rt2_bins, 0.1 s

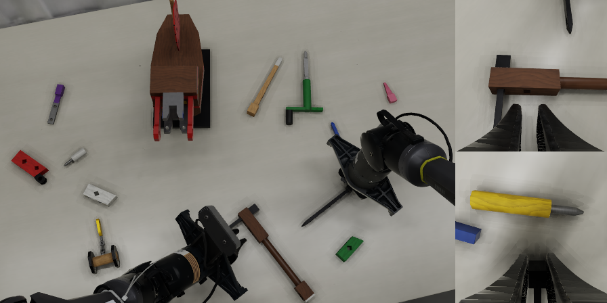R 292 -246 15, 1 -2 -100, -87 -49 0, 14. L 218 -15 33, 35 -63 -69, -88 -48 0, 13. Camera 76 18 904, 33 -4 -94, -13 -99 0

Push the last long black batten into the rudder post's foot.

0 131 134 131 128 129 128 251 129 127 127 128 128 128 223
